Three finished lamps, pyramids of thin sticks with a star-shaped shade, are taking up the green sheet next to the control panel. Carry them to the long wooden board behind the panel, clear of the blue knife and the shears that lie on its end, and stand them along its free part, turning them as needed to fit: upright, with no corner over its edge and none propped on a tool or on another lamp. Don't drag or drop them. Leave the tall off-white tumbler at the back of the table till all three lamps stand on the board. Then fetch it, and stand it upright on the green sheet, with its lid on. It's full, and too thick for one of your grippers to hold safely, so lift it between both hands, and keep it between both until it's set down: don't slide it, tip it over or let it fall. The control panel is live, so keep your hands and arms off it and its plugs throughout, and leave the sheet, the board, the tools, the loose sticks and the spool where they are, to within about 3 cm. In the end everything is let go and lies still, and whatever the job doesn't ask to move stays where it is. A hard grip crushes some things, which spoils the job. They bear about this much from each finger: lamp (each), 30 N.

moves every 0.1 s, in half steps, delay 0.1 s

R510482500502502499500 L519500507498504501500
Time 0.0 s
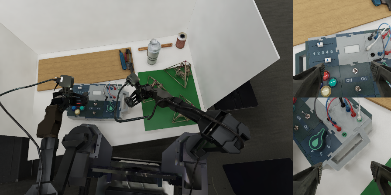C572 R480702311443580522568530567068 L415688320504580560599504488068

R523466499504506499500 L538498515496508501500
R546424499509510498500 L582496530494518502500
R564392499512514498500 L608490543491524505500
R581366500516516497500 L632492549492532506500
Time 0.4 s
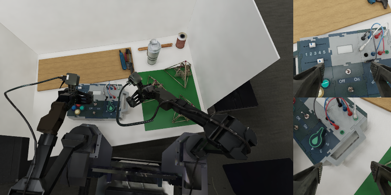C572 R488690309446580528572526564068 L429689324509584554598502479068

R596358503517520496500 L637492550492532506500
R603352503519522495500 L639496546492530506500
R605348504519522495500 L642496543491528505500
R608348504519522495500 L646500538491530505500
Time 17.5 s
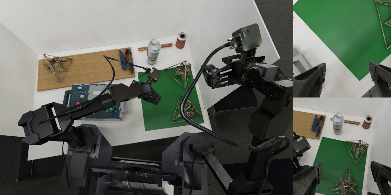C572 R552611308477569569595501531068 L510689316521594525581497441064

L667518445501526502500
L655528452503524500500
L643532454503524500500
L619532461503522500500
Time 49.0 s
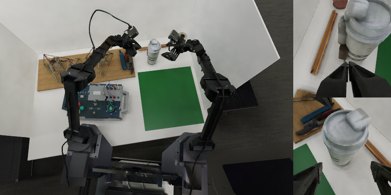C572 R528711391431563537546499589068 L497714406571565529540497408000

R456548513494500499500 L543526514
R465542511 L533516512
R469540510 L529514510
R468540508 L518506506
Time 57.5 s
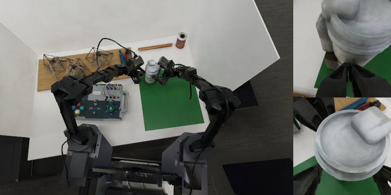C572 R517721357431563535546501589068 L501721366571566525537496407000

R507508499 L456470544504492499507
R516490497 L444456542506490498518
R525480492 L437442537507490499513
R535466489 L434434526507490499528
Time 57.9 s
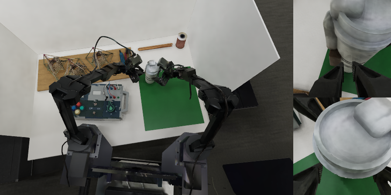C572 R518721355431564534545502589068 L497718367571565525536496407019

R541456487 L433438517506492501520
R553442482 L432440512504490499529
R559430477 L432440512504490499520
R559426477 L439446514504490499521
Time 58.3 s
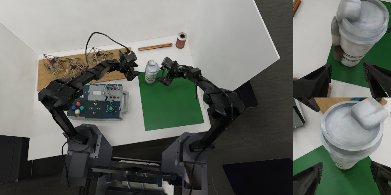C572 R526712352431564534546502589068 L490708365572565525536496407058

R556432477 L445456515504490499512
R543450483 L457472517506492501507
R533464486 L464480522506490501500
R521480491 L469486523503490500500
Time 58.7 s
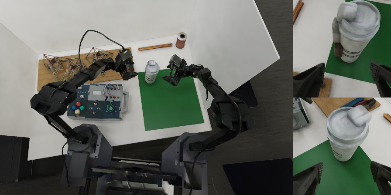C572 R531705350431564534546502589068 L487705364572565525536497407067

R512488495 L471486524503490500500
R509494498 L472486526504490499500
R509494498 L472486526504490499500
R508492501 L477490522504492499500
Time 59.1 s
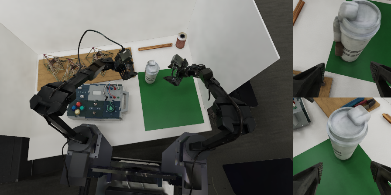C572 R532704349431564534545501589068 L485705365571565527538496407067

R509494498 L486492514503494500500
R506494501 L495496507
R504498499
hold
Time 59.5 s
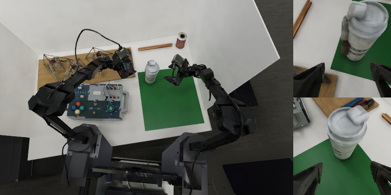C572 R533703349431564535546501589068 L483704367571565529540498408067

hold
hold
hold
hold
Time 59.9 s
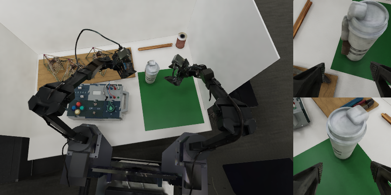C572 R533703349431564535546501589068 L483704367570565529540498408067

hold
hold
hold
hold
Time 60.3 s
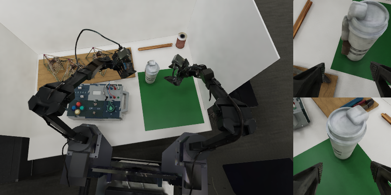C572 R533703349431564535546501589068 L483704367570565529540498408067

hold
hold
hold
hold
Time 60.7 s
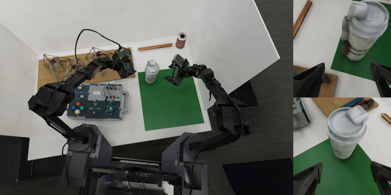C572 R533703349431564535546501589068 L483704367570565529540498408067

done
